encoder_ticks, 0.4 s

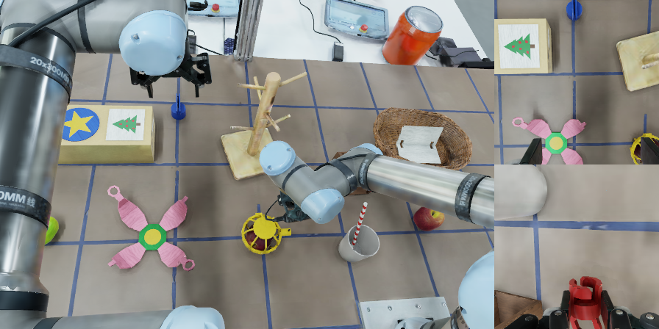R joints 120 -72 116 -119 -116 -146, 382 -133 63, 2 -49 -87, 0 87 -49, 31. L joints -90 -88 -87 -91 87 -1, 494 232 386, 5 -5 -100, 2 -100 5, 88. Camera 1 199 954, 49 -16 -86, -8 -99 14
3417,1230,3363,691,727,384,31,1028,1043,1057,1018,3042,2037,88

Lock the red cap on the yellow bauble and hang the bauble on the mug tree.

3348,1135,3523,460,878,636,0,1028,1043,1057,1018,3042,2037,88
